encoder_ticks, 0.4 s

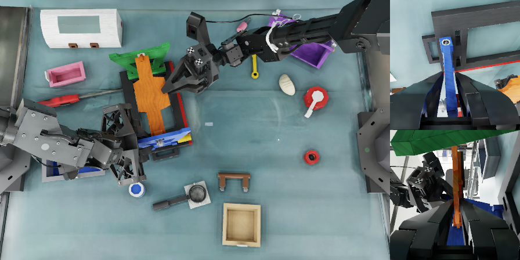R joints -33 41 12 -70 -76 124, 121 62 97, -52 85 1, -2 0 -100, 5. L joints -10 -1 39 30 36 137, 3 107 81, 26 -35 -90, 96 23 18, 13. Camera -155 2 783, 26 0 -97, 1 -100 0
1667,2520,2180,1255,1186,3458,5,1934,2036,2495,2391,2457,3607,13

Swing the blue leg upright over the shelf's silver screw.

1672,2508,2186,1261,1208,3473,0,1954,2027,2505,2358,2432,3642,12
